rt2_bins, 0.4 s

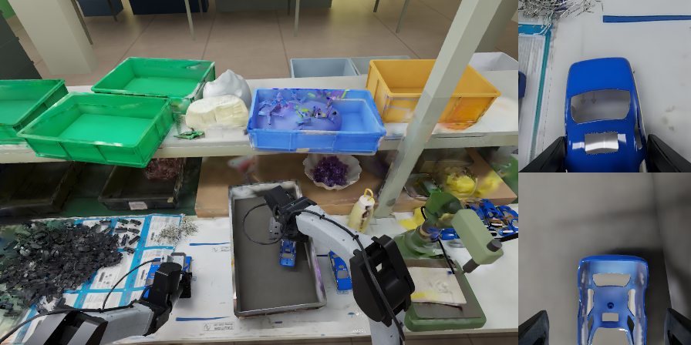R 404 -107 105, 36 -3 -93, -13 -99 -2, 73. L 312 246 26, 73 1 -68, 0 -100 -2, 51. Camera -80 -21 890, 70 0 -71, -3 -100 -3

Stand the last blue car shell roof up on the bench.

0 127 127 114 127 128 128 64 128 128 128 128 128 128 228
